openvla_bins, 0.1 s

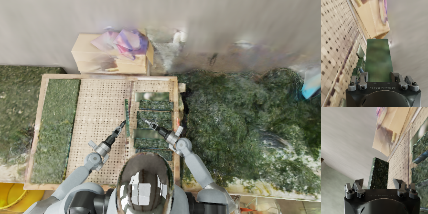R -104 70 1209, -82 -54 19, 14 13 98, 71. L -217 89 1218, 53 -74 42, 29 -30 -91, 53. Camera 1269, 2 -57 -82

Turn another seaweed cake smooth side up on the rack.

132 142 127 144 139 109 158 114 136 130 128 98 140 89
